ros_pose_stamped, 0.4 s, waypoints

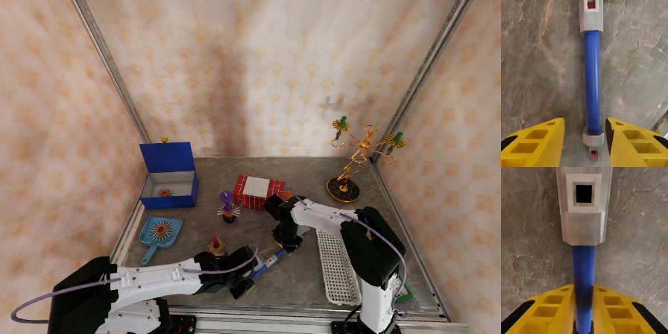R 255 -86 32, -7 -2 -100, -76 -64 7, 14. L 141 62 51, 26 -32 -91, -78 -63 0, 36. Camera -86 24 823, 69 3 -72, 4 -100 -1
right_pose: {position: {x: 0.2552, y: -0.0855, z: 0.0317}, orientation: {x: 0.906, y: -0.422, z: -0.030, w: 0.024}}
right_gripper: {position: 0.0139}
left_pose: {position: {x: 0.1408, y: 0.0623, z: 0.0514}, orientation: {x: 0.882, y: -0.422, z: 0.188, w: 0.091}}
left_gripper: {position: 0.0356}

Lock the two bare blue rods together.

right_pose: {position: {x: 0.2557, y: -0.0828, z: 0.0582}, orientation: {x: 0.922, y: -0.386, z: -0.028, w: 0.011}}
right_gripper: {position: 0.0000}
left_pose: {position: {x: 0.1669, y: 0.0523, z: 0.1083}, orientation: {x: 0.906, y: -0.362, z: 0.193, w: 0.105}}
left_gripper: {position: 0.0360}
